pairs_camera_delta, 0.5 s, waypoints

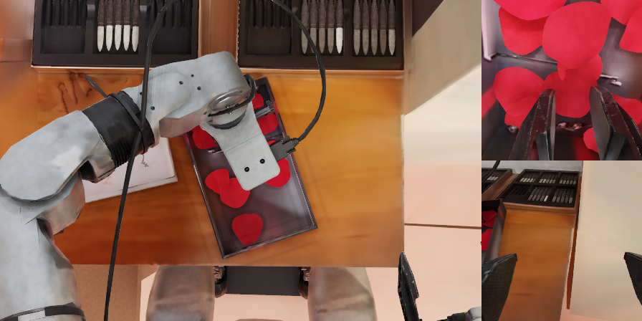R 220 103 576, -12 -91 40, 99 -13 1, 82. L -8 -35 697, 9 22 97, -89 46 -2, 22. Camera 709, -2 -10 -99

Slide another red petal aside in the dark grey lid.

R: position x=+0 y=+0 z=+0 | L: position x=-8 y=-20 z=-10 rotation rx=+0.0 ry=-0.5 rz=+0.1 grip=-22
